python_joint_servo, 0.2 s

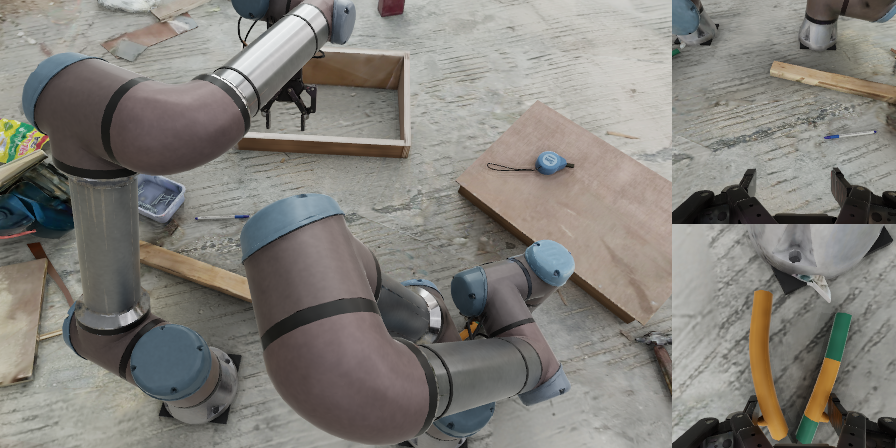R joints 24 -120 158 -124 -94 -39, 177 -354 16, -8 4 -100, 45 89 0, 68. L joints 71 -62 69 -68 -101 -18, 550 142 211, -50 -2 -87, -4 100 0, 76. Camera -141 -34 920, 53 4 -85, 11 -99 3
right.servo_j([0.412, -2.093, 2.765, -2.167, -1.633, -0.684])
right.gripper.move(0.068)
left.servo_j([1.242, -1.078, 1.207, -1.195, -1.756, -0.309])
left.gripper.move(0.076)

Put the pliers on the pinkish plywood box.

right.servo_j([0.435, -2.116, 2.716, -2.098, -1.631, -0.661])
right.gripper.move(0.030)
